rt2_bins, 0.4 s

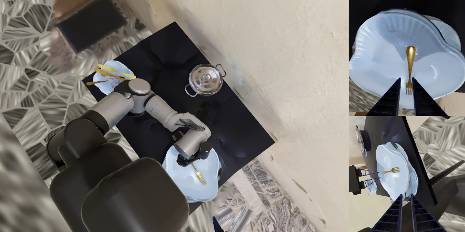R 172 -269 130, 36 66 -65, -31 -58 -76, 18. L 249 -24 95, -11 -14 -98, 99 -10 -9, 23. Camera 164 -13 1098, 15 19 -97, 78 -62 0

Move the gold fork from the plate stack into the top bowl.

0 128 128 128 128 128 128 210 129 116 124 128 128 126 196
